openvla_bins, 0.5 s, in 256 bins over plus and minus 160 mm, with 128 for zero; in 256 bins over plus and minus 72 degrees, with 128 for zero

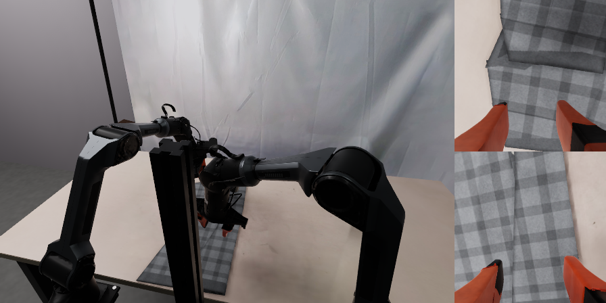R -31 203 671, -5 73 69, 92 30 -24, 52. L -89 82 931, 31 73 61, 9 61 -78, 42. Camera 620, 0 -87 -49

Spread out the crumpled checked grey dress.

100 161 130 124 135 121 117 122 126 166 126 125 126 118
